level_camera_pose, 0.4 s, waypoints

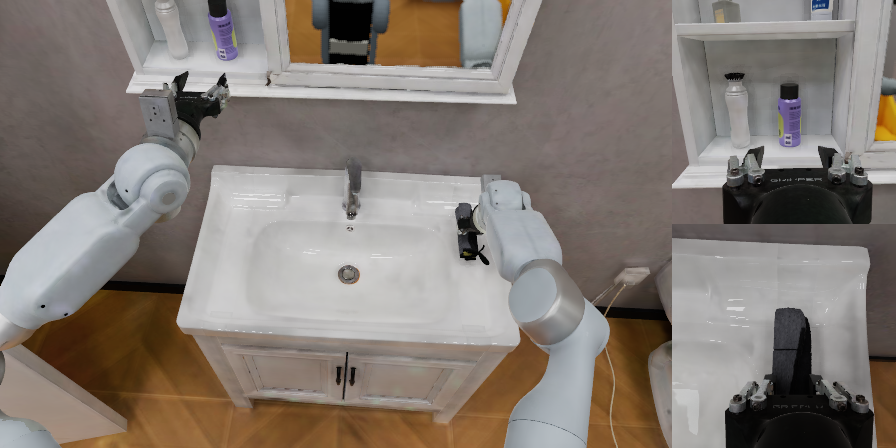R 343 1056 713, 0 92 38, 100 0 -1, 35. L -234 561 720, 6 17 98, 100 1 -6, 66. Camera 1051, 0 82 57, 100 0 0
R586764428500592538600500499035 L442640430506517598600501494066

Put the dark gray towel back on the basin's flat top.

R587770429501592539600500498000
